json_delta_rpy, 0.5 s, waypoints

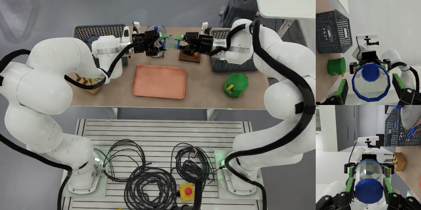R 498 -62 268, 16 99 0, 0 0 -100, 52. L 501 -16 267, 15 -99 -1, 0 -1 100, 81. Camera -226 25 1047, 45 0 -89, 1 -100 1

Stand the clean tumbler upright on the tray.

{"right": {"position": {"x": 0.1, "y": 0.1, "z": 0.0}, "grip": 0.14}, "left": {"position": {"x": 1.9, "y": -0.1, "z": 0.5}, "rotation": {"roll": -0.3, "pitch": 0.0, "yaw": 0.6}, "grip": 0.35}}
